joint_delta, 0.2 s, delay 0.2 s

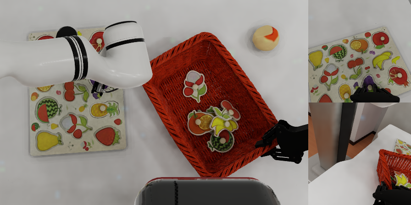R joints 15 76 -125 -72 -65 -73 40, 174 -174 80, -20 72 -67, 81 51 31, 14. L joints -71 -99 -21 -70 -65 75 29, 331 175 30, 6 22 -97, 96 -28 -1, 21. Camera 139 39 851, 17 2 -99, 1 -100 -2

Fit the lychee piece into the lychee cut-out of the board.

R500500500500500500500496 L468581464400451532581499
